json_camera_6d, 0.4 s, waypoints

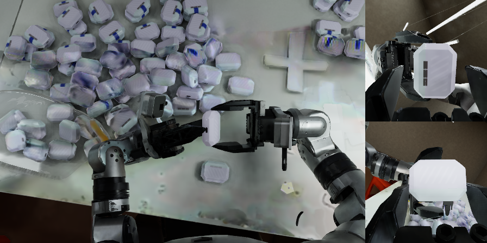R 59 10 572, -98 3 -18, 0 -99 -16, 58. L 41 10 568, 85 -26 -46, -43 15 -89, 65. Camera 732, 0 -29 -96
{"right": {"position": [0.059, 0.010, 0.572], "rotation": [0.179, 0.152, -0.972, -0.002, -0.988, -0.155], "gripper": 0.058}, "left": {"position": [0.041, 0.010, 0.568], "rotation": [-0.297, -0.955, -0.016, -0.432, 0.149, -0.889], "gripper": 0.065}}

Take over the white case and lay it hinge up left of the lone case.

{"right": {"position": [0.057, 0.013, 0.574], "rotation": [0.174, 0.154, -0.973, -0.010, -0.987, -0.158], "gripper": 0.017}, "left": {"position": [0.041, 0.010, 0.568], "rotation": [-0.298, -0.955, -0.013, -0.434, 0.148, -0.889], "gripper": 0.064}}
